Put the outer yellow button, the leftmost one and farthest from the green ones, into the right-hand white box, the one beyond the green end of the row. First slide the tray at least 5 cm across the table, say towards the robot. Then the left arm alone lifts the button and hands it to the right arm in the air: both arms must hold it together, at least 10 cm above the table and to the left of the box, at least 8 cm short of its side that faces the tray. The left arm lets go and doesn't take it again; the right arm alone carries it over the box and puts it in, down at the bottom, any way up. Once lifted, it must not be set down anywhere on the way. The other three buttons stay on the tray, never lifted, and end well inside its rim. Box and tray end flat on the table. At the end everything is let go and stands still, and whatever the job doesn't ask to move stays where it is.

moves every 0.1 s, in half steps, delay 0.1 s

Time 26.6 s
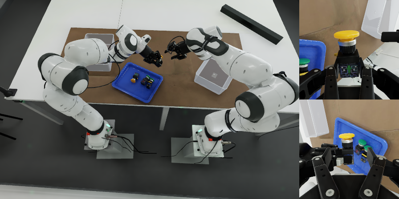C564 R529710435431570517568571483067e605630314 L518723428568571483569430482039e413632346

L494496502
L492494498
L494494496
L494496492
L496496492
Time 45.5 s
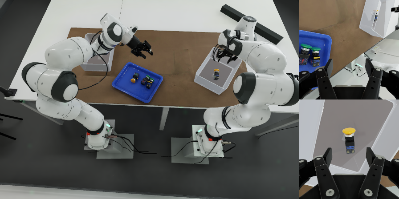C564 R632730437500600499597500475064e608630324 L500705429568571484569430482066e404631335

done
